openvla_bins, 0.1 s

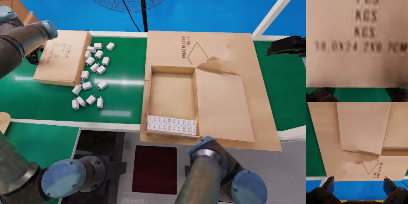R 374 -141 425, 2 -13 99, -100 -5 2, 88. L -686 -265 922, -15 37 92, -3 93 -38, 88. Camera 778, -2 -37 -93

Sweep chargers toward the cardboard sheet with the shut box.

128 128 128 128 128 128 255 142 129 127 128 128 128 255
